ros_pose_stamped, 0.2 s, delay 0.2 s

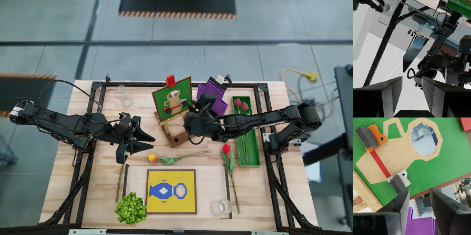R 107 -48 269, 82 47 -32, 48 -28 83, 25. L -85 100 341, -18 -98 -7, 88 -13 -45, 29. Camera -311 7 1040, 42 1 -91, 1 -100 0
right_pose: {position: {x: 0.1070, y: -0.0485, z: 0.2691}, orientation: {x: 0.571, y: 0.579, z: 0.560, w: 0.158}}
right_gripper: {position: 0.0245}
left_pose: {position: {x: -0.0845, y: 0.0997, z: 0.3409}, orientation: {x: 0.438, y: 0.584, z: -0.612, w: 0.303}}
left_gripper: {position: 0.0285}

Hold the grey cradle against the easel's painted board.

right_pose: {position: {x: 0.0611, y: 0.0216, z: 0.2397}, orientation: {x: 0.427, y: 0.654, z: 0.527, w: 0.335}}
right_gripper: {position: 0.0260}
left_pose: {position: {x: 0.0099, y: 0.1320, z: 0.2674}, orientation: {x: 0.296, y: 0.655, z: -0.627, w: 0.301}}
left_gripper: {position: 0.0277}
